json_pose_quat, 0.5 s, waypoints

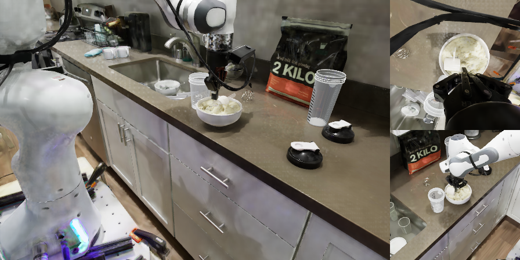R 552 76 96, -1 2 -100, -95 -32 0, 0. Camera -20 -492 432, 56 66 -51, 76 -64 0
{"arm": {"position": [0.552, 0.076, 0.096], "rotation": [0.008, -0.813, 0.582, 0.009], "gripper": 0.000}}

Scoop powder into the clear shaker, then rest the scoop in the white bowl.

{"arm": {"position": [0.587, 0.055, 0.114], "rotation": [0.000, -0.812, 0.584, -0.002], "gripper": 0.032}}
